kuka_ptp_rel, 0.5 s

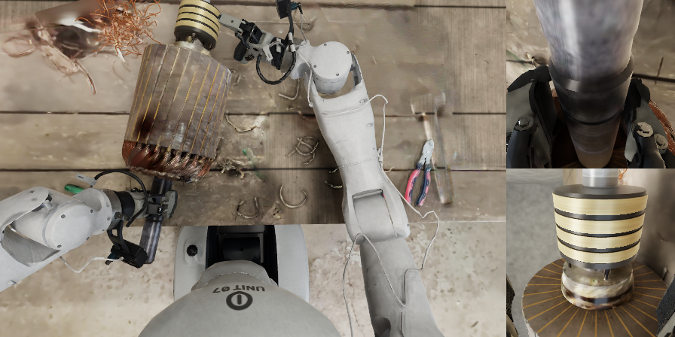R joints -37 -80 60 -56 13 11 48, 613 28 129, 44 87 -24, -5 -24 -97, 120. L joints 139 12 -126 -138 150 -26 40, 241 180 95, 3 -42 -91, 22 89 -40, 54. Camera 296 -4 771, 2 -4 -100, -1 -100 4

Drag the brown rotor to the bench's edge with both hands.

L: PTP_REL {A1 0.20, A2 -0.29, A3 0.00, A4 -0.17, A5 0.34, A6 0.12, A7 -0.09}
L: GRIP(75.5)
